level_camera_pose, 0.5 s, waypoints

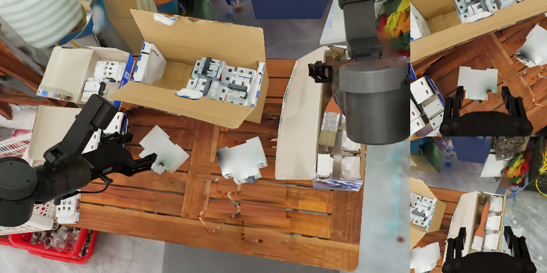R 60 614 298, -1 82 58, 100 0 2, 61. L -315 712 216, 39 80 46, 76 0 -65, 61. Camera 839, -24 92 30, 97 25 0
R515653324499582558600500502061 L421678304539580546576500435061

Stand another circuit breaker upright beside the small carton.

R515653324499582557600500502060 L415690297544577546572500431060
